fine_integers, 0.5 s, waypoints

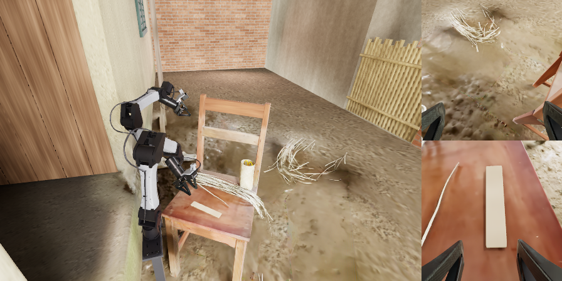R 208 -69 81, 48 -50 -72, -70 -71 3, 53. L 269 404 305, 82 1 -57, 2 -100 1, 98. Camera 93 -905 847, 21 84 -50, 97 -24 0
20781,-6925,8101,24653,-9933,9831,5301,26869,40432,30539,27791,344,14645,9807

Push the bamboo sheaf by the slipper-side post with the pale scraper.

19665,-7263,10501,24448,-9773,9718,5352,26866,40428,30544,27787,344,14645,9820
